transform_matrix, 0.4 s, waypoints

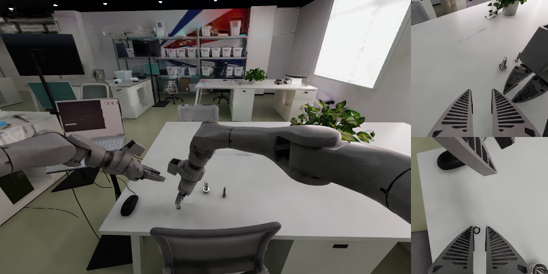R 574 146 39, 13 33 -93, 94 -34 1, 25. L 622 235 138, 47 -53 -70, -75 -66 0, 43. Base. Camera 43 25 630, 89 0 -45, 0 -100 0
right matrix: 0.317 0.939 0.135 0.574 0.878 -0.345 0.331 0.146 0.357 0.013 -0.934 0.039; gripper: 0.025
left matrix: 0.462 -0.752 0.470 0.622 -0.531 -0.659 -0.533 0.235 0.711 -0.003 -0.704 0.138; gripper: 0.043
base: 0.000 0.000 0.000

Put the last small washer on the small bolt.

right matrix: 0.317 0.939 0.135 0.568 0.878 -0.345 0.331 0.152 0.357 0.013 -0.934 0.029; gripper: 0.023
left matrix: 0.462 -0.752 0.470 0.623 -0.530 -0.659 -0.534 0.235 0.711 -0.003 -0.703 0.139; gripper: 0.044
base: 0.000 0.000 0.001
